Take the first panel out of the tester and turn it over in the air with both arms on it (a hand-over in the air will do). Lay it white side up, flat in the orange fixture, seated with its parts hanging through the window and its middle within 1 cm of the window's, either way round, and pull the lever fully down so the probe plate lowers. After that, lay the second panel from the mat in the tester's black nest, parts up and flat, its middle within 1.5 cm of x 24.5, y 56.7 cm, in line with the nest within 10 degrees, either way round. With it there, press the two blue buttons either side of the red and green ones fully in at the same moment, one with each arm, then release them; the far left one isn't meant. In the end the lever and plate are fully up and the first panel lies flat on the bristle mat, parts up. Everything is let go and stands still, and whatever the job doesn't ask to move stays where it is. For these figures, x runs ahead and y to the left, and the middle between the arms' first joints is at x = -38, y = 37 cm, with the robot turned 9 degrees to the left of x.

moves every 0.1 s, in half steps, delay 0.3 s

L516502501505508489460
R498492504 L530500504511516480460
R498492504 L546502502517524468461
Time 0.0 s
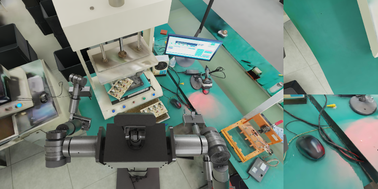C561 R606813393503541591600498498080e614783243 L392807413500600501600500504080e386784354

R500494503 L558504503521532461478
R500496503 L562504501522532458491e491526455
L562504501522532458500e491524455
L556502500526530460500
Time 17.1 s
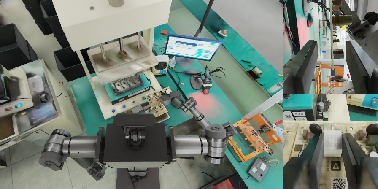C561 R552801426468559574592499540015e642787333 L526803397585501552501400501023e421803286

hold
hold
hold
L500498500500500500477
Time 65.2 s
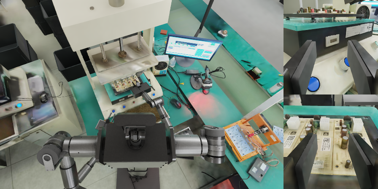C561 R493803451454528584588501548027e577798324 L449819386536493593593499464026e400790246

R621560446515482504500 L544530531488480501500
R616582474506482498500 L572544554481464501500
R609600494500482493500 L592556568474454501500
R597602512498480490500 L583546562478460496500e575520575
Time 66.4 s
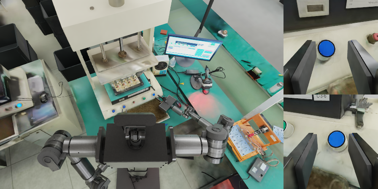C561 R542836435428515567568499573027e647783336 L470833401502513599600499498026e430793262

R486500512498500501473 L503502518497500500474
R472502522498500501473 L504504534497500500474
R461498528500498500491 L503502547500500500492e491520546
R456500528 L505504548e479526554
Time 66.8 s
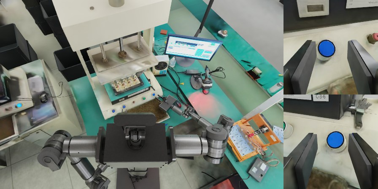C561 R542837435428515568568498573018e646783336 L470834402502513599600499498017e430794263

R473504521e467516506 L501504533
R490508510e477516492 L497506517
R501510502 L496508505e465516523
R503510500 L494508502e454520525
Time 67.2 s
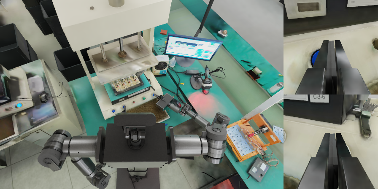C561 R536837440428515567568498573000e642784340 L471835409502514599600499498000e430796269

R503508500 L498506501
R503508500 L497506500
R503508500e487514482 L497506500e466512521
R503508500e485518479 L496508498e458516527
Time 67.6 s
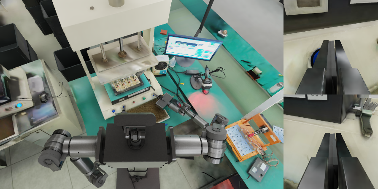C561 R535838441427515567567498574000e638787339 L471836411502514599600499498000e424800274

R502506499
hold
hold
hold
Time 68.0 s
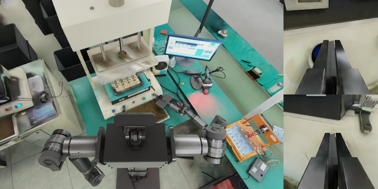C561 R536839442427514567567498574000e637788337 L470837410502513599600499498000e419802278

R504482492498500501500 L506480491
R507462483 L511462480
R549454455502512503500 L481452442506508498500e434496451
R586454432505524504500e550518359 L455450409512520496500e372494433
R606468411506538505500 L422456406519536499500
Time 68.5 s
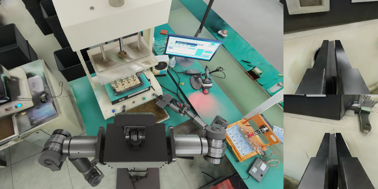C561 R536838441427515567568499573000e638789334 L470835410502513599600500498000e415801276

R605470402507548507500 L401458415523544498500
R606480396504550509500 L413470436521538502500
R607482398502548510500 L437480452518530505500
R619482409503548508500 L468490476510516503500
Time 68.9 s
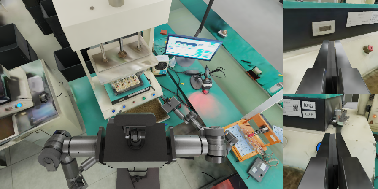C561 R550828431439510578578496562000e645792313 L463825396516505599599496484000e396800266

R629482419502550506500 L490502492502506503500e482490498
R643484439501550504500 Le506500488
R652486452502550503500
R654486455503548500500
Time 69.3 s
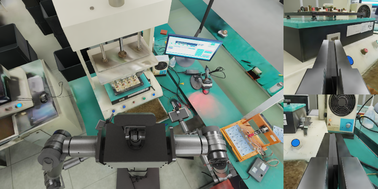C561 R573821413469502595595497531000e628794270 L449820386536492593593500464000e363793271

R653484453501548502500
R653484443501548502500
R649482437503546500500
R646484429502546499500e431484482
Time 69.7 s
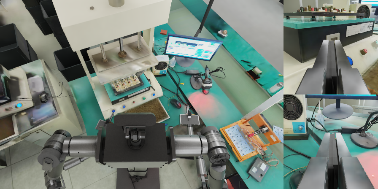C561 R607816401508499600600497492000e606789250 L449820386536492593593500464000e364793270

R643484421502546499500
R635482414503544500500
R632482407503544500500
R627482399503546500500
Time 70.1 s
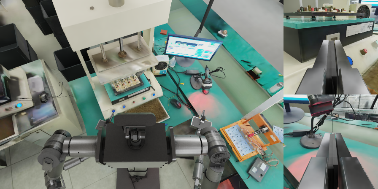C561 R634812391536497593593497464000e592786245 L449820386536492593593500464000e364793270

R620482393503546498500
R613482386503546498500
R611482383503544500500
R600482378503544500500e460504530
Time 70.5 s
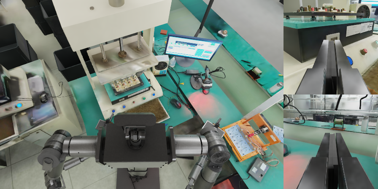C561 R662808372564495577577497436000e579784246 L449820386536492593593500464000e364793270

R593482376503544498500
R567488404504534499500
R544490430503524500500
R520496466503512500500
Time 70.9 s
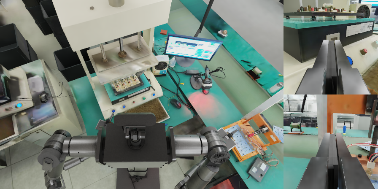C561 R688803345587492549549497413000e567785253 L449820386536492593593500464000e364793270

R505500489
Re504498492
Re506498491
hold
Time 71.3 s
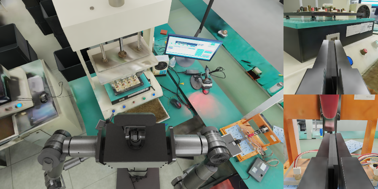C561 R697801332593491536536498407000e564786258 L449820386536492593593500464000e364793270

hold
hold
R526498509
R553494519500498500500
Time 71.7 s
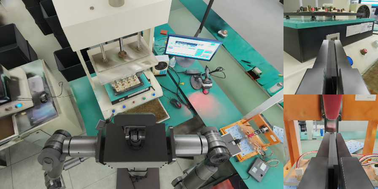C561 R696801333593491535535499407000e565786258 L449820386536492593593500464000e364793270

R555480520
R545472515
R513462505501498494500
R488452496503500490500e499490481
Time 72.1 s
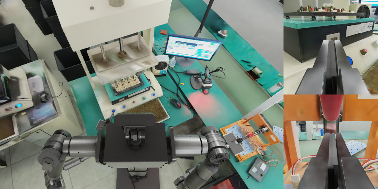C561 R702801335593491536536499407000e569788259 L449820386536492593593500464000e364793270

R480434492504500488500
R481422494505498487500
R494414499507500485500
R505412504507500485500
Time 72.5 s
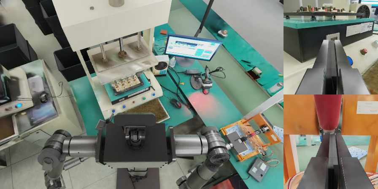C561 R705793336592487536536499407000e572789258 L449820386536492593593500464000e364793270

R519414509503500490500
R531418513
R544422518501500502500
R553428524501500504500
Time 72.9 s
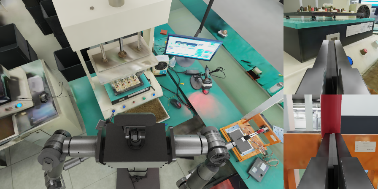C561 R703778335591478536537499407000e572788257 L449820386536492593593500464000e364793270

R566444527499500508500
R574456529496500512500
R578472531494502519500
R576484532493502525500e572528672
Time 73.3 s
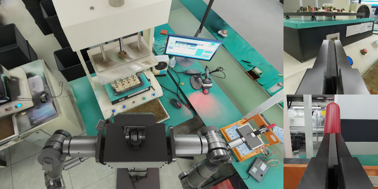C561 R712764339591480537537498407000e577794266 L449820386536492593593500464000e364793270

R558488523497502520500e564514636
R542488514499502513500
R530500515496500512500
R529500514496500512500
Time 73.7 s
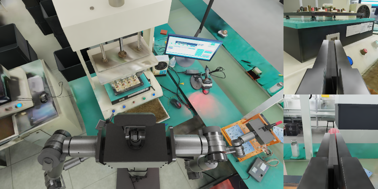C561 R729761346593499537537497407000e591802295 L449820386536492593593500464000e364793270

R517498507497500507500
R505492504
R500496503
hold
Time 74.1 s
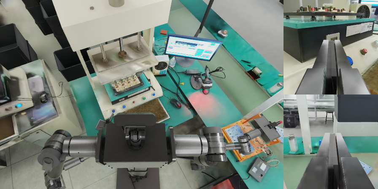C561 R734760348593507536537497407000e600802308 L449820386536492593593500464000e364793270

hold
R473490490504498495540 L500500500500500500540
R447484476508498490540 L500498500500500500540
R408504460512500475540 L500500500500500500525
R381522452516500460540
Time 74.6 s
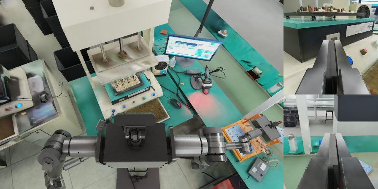C561 R734759348593507537537498407007e599802306 L449820386536492593593500464007e364793270

R374574447508498473530
R383596441503498483508e437402258
R406620446492498503500
R427626451488498514500
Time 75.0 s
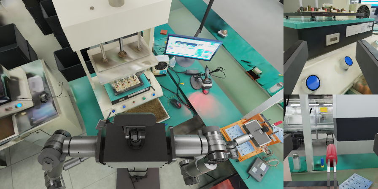C561 R716756340592481535536501407075e580798281 L449820386536492593593499464040e364793270

R442628448489498520500e469436421
R450632450489496522500e484440428
R474634450488490528500
R497636451487486534500
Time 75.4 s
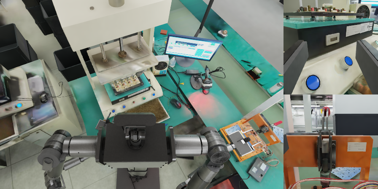C561 R698779329592483536537500407079e570782248 L449820386536492593593499464040e364793270

R522628455484480536500
R542624458485476538500
R558588481488482525500
R567556502491488511500
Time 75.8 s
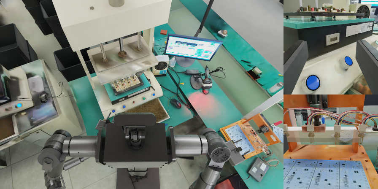C561 R693803320591502542542502409079e571772235 L449820386536492593593499464040e364793270

R560534519498494504500
R555522522
R532510517
R510500508
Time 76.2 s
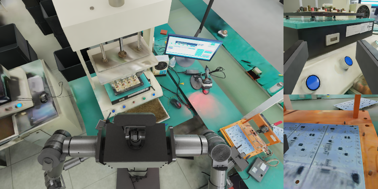C561 R705824316582524552552504415079e594765225 L449820386536492593593499464040e364793270

hold
hold
hold
R496506501
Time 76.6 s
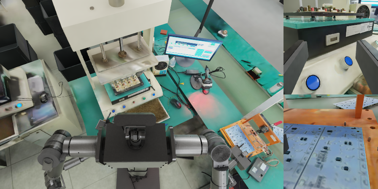C561 R710827318582524552553504415079e601768227 L449820386536492593593499464040e364793270

R493508500498502501500
R491510501
R491510501500504500500
R496506501
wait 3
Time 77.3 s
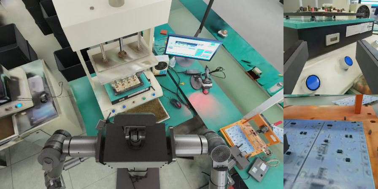C561 R709828318583525551551504414079e598769228 L449820386536492593593499464040e364793270

R496502505
R495502513
R493502517
R491502519
R495502511
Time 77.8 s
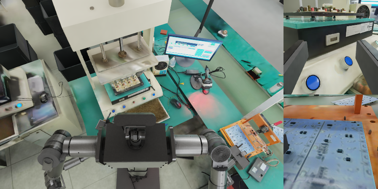C561 R709828318583524550551503414079e597770229 L449820386536492593593499464040e364793270

R498500504
hold
hold
R498500504
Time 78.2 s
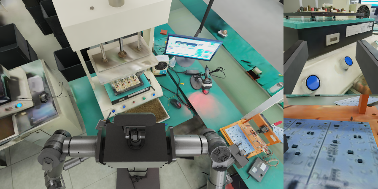C561 R708828321583524550551503414080e596772231 L449820386536492593593499464040e364793270

R497498507
R496492505
R498484504
R500478503
R501474504
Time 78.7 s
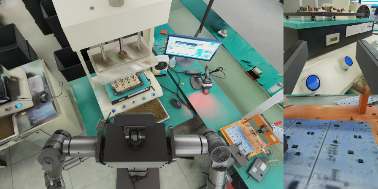C561 R708828321583525550550503414081e595772231 L449820386536492593593499464040e364793270

R507480507
R519484509
R525492512
R528494515
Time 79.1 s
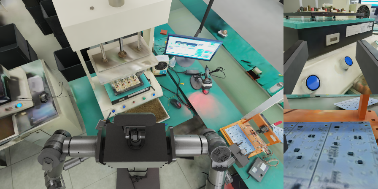C561 R708825321583525549550503414081e593772231 L449820386536492593593499464040e364793270

R528496515
R528496515
R521506509
R513512505
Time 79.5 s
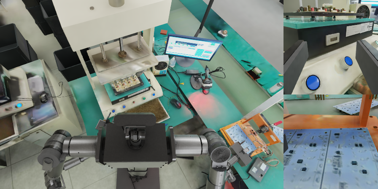C561 R712823324583525550551504414080e596774232 L449820386536492593593499464040e364793270

R508512497
R506510491
R501496480
R495484472
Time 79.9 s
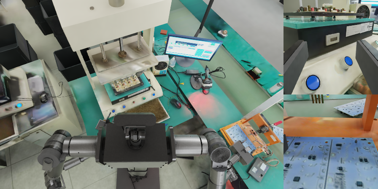C561 R716824325583525550551504414080e600776234 L449820386536492593593499464040e364793270

R484474470
R474468474
R483482483
R494496492
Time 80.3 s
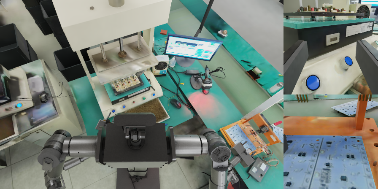C561 R716824322583525550551504414080e601772231 L449820386536492593593499464040e364793270

hold
hold
R500512500
R499526498
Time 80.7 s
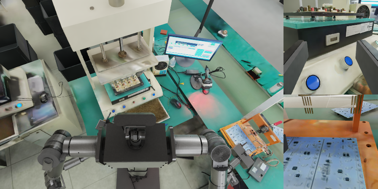C561 R713820319583525551551504414080e598769228 L449820386536492593593499464040e364793270

R497534500
R498532501
R498518501
R500506503
hold
